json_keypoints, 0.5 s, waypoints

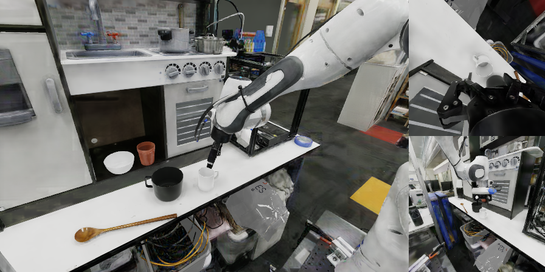R 556 76 66, 17 11 -98, -53 85 0, 87. Camera 100 539 540, 65 -59 -49, -66 -75 4
{"arm": {"points": [534.8, 62.8, 183.8, 584.0, 30.4, 66.3, 527.5, 121.6, 66.5]}}

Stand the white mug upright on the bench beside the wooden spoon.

{"arm": {"points": [555.8, 75.4, 96.5, 607.1, 43.7, -20.4, 549.0, 134.7, -20.8]}}
